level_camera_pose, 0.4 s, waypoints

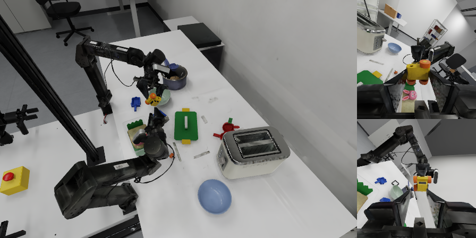R -104 557 488, -22 -18 96, 55 -83 -3, 38. L -108 535 550, 17 24 -96, -80 -54 -28, 54. Camera 798, 0 78 63, 100 0 0
R474639372478482596555417497038 L473634388517524404420446472054

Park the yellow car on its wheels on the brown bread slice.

R475637372482476595557418490039 L473633388517524405420447472014
